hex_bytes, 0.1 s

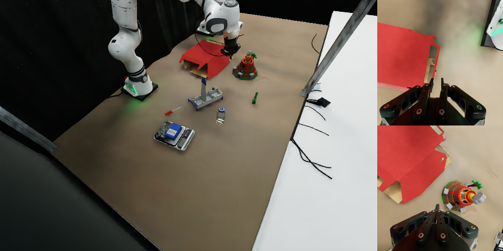R 254 609 1038, 19 95 24, 97 -22 10, 0. L 226 619 1447, 1 100 0, 41 -1 91, 26. Camera 771, -5 80 60, 100 6 0

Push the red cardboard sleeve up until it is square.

8638318907F5816734FFF84B7CE8497FC806894B58
